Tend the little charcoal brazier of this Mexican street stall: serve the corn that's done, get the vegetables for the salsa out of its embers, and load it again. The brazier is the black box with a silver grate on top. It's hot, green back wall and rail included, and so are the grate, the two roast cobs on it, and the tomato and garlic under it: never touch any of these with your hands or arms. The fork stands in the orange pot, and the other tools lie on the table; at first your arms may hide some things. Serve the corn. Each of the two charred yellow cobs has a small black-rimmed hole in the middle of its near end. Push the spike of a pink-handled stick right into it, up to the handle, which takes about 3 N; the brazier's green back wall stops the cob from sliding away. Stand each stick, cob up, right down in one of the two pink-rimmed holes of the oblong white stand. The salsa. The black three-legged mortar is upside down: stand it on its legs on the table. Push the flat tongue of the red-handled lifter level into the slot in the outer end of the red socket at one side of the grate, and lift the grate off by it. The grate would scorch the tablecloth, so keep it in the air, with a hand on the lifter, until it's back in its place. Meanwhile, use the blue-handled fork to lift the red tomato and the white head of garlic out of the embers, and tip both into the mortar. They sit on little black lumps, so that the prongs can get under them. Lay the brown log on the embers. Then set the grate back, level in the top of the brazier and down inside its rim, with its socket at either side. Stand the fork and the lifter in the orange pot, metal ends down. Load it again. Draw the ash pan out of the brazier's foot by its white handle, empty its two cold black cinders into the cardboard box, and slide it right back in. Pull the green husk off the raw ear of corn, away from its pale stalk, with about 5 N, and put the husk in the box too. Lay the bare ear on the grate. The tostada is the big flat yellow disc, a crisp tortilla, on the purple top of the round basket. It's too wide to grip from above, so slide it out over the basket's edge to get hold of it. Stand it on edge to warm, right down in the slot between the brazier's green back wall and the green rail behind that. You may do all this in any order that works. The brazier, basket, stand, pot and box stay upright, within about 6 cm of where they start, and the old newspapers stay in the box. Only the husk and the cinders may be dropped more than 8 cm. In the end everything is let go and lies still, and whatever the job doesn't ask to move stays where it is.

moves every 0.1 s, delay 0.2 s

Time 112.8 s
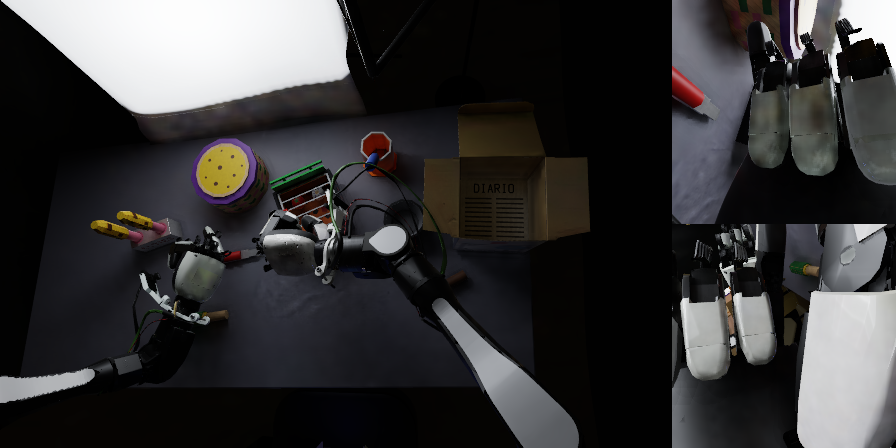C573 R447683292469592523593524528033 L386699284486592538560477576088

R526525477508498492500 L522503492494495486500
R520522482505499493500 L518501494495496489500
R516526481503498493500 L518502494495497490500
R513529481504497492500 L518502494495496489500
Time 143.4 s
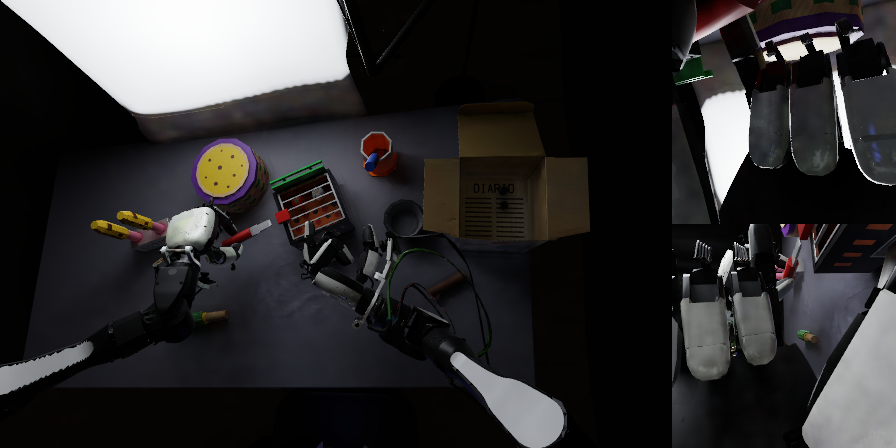C573 R467684291474558577591541500088 L411694289570566527463501593017

R493497494503506507500
R495497495504508507500
R494496494504508507500
R494500494502504505500
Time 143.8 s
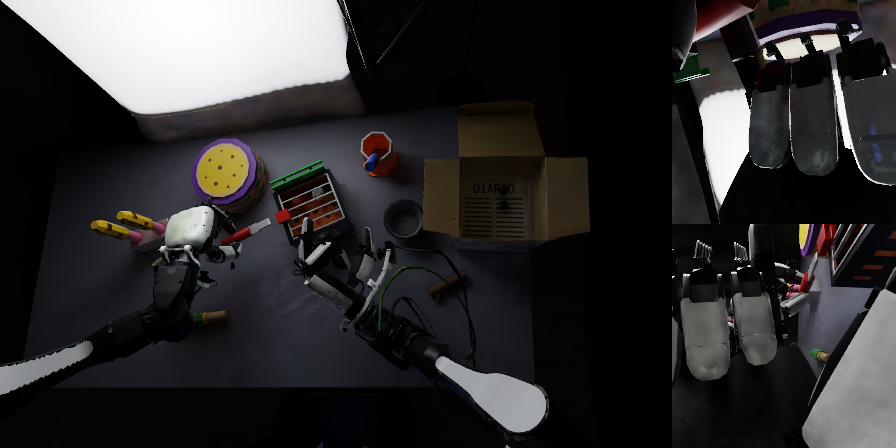C573 R467682291478551583587549493088 L411694289570566528463501593017

R494502495
R497503498
R499502499
R499502499
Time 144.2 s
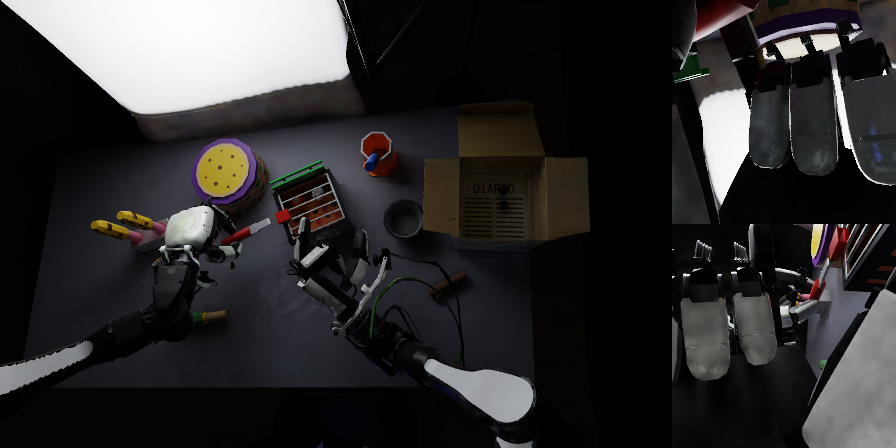C573 R466681290481547586583555489088 L411694289570566528463501593017

R499502499
R499502499
hold
hold
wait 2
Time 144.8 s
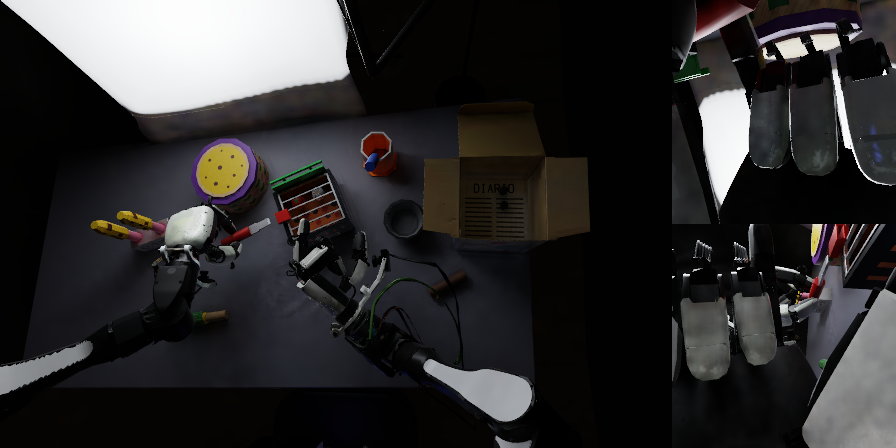C573 R465681289480547586583555489088 L411694289570566528463501593017

L501501503501505499490
L503502505502509498490
L501502504501507499490
L501502502
L505501502
L504501501
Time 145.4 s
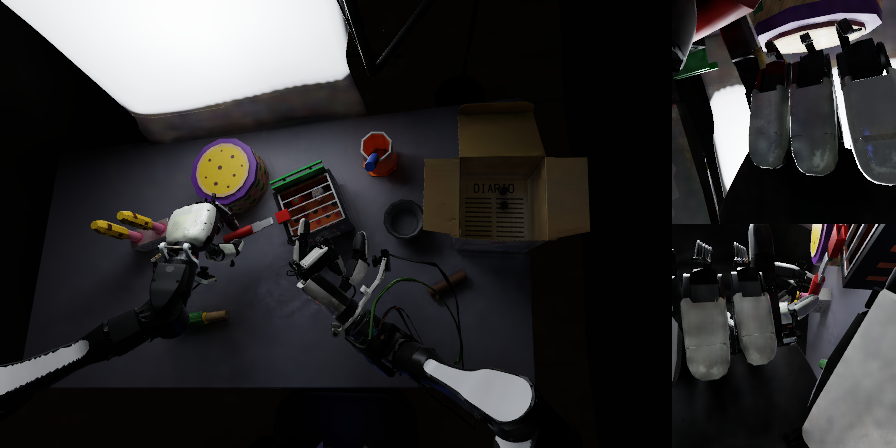C573 R465681290480547586583555489088 L412694291573564523470499595017

L504500500
hold
hold
hold
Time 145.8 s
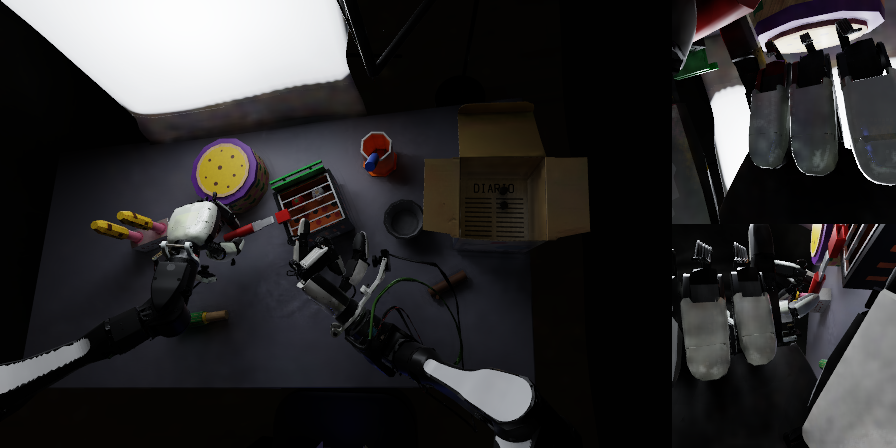C573 R465681290480547586583555489088 L413694292573565523470499596017

L502502499
L504503498
L504503499
L503502499
L503501501
L503501501
L505501501
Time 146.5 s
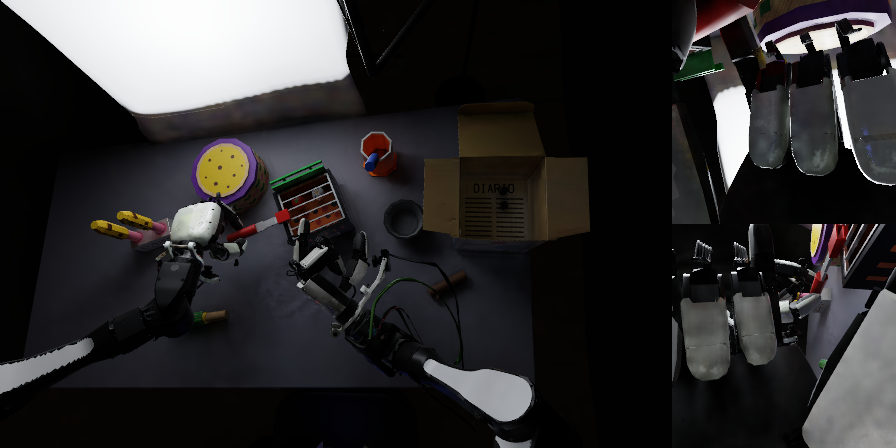C573 R465681290480547586583555489088 L414694291573564523471499596017

L506501502
L507500503
L508500503
L505500501
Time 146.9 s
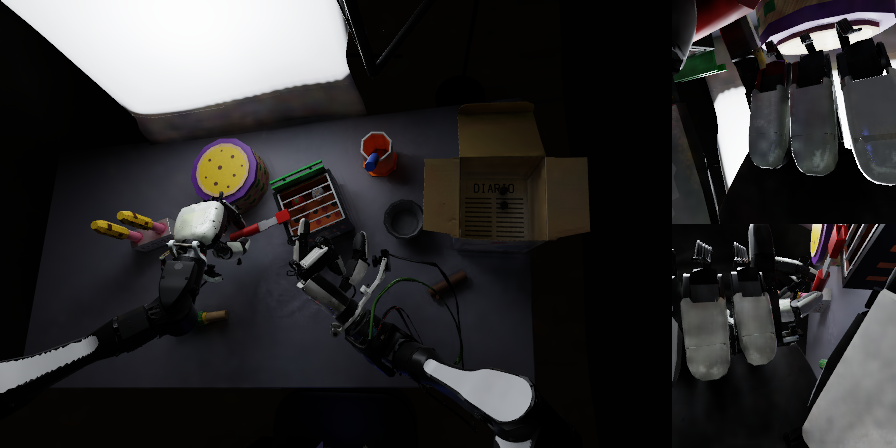C573 R465681290480547586583555489088 L416694292573565523470499596017

L502500500
hold
hold
L504500501
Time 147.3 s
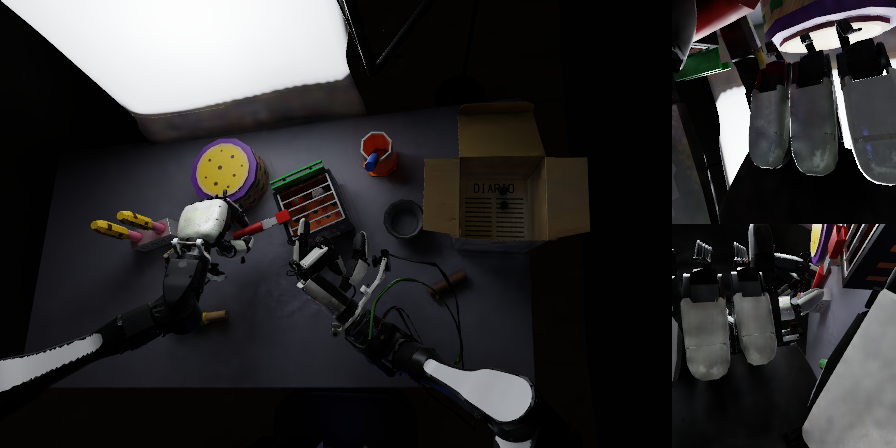C573 R465681290480547586583555489088 L417694293573564523471499596017

L506500502
L510500504
L511500504
L509500503
L506500502
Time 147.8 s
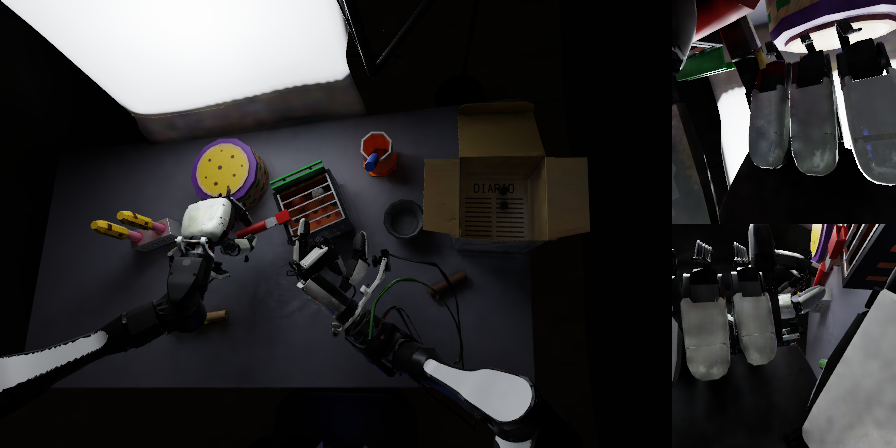C573 R465681290480547586583555489088 L419694293573565523470499596017

L502499501
L501498500
L500494500
L500489500
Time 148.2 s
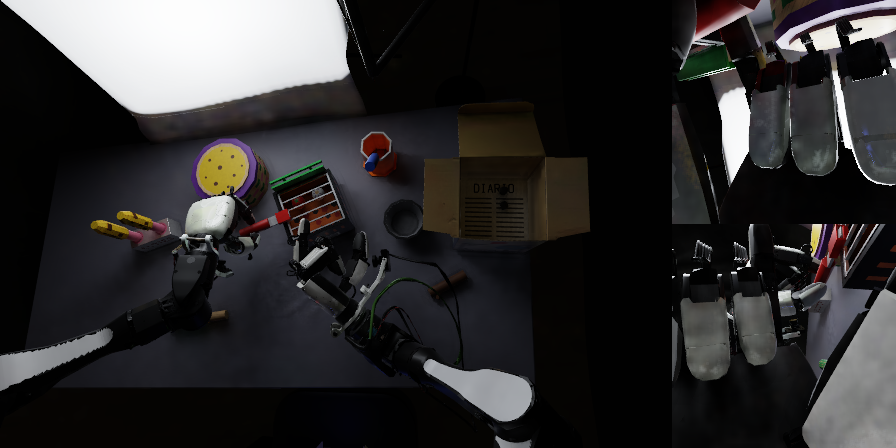C573 R465681290480547586583555489088 L421694294572565523470499595017

L502484500
L502482500
L501488500
L500495500
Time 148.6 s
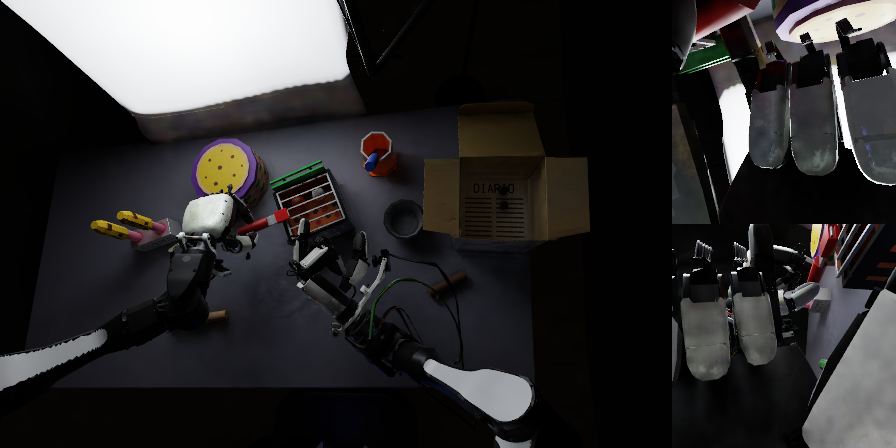C573 R465681290480547586583555489088 L421691294572565522471500596017

L499499500
hold
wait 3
R500500500500500500460 L499490500
R500500500499500500460 L499480500
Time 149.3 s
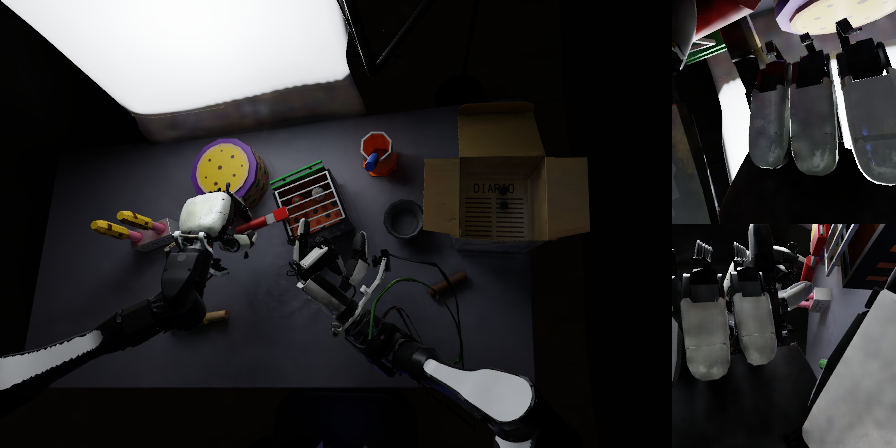C573 R465681290480547586583555489088 L421689294573565523471500596017

R500500500499500500461 L495481503504496496490
R500499500500500500477 L491489504506493494490
R500499500500500500488 L487496503507491492490
L487499503509490490490
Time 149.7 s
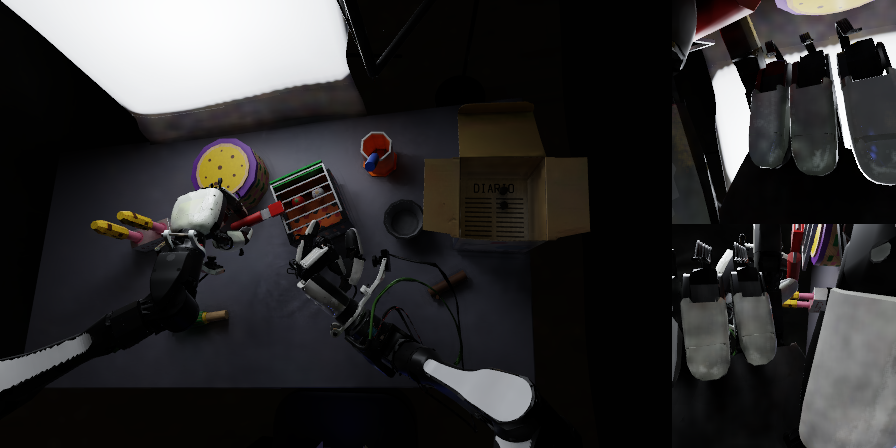C573 R465681290481547586583555489054 L421683295574562525469498595017

R500496508499493497500 L492497502510493488490
R501492516497487493500 L498496499511495487490
R509488523497488489500 L503495496510497486490
R515485527498490487500 L505494494510499486490
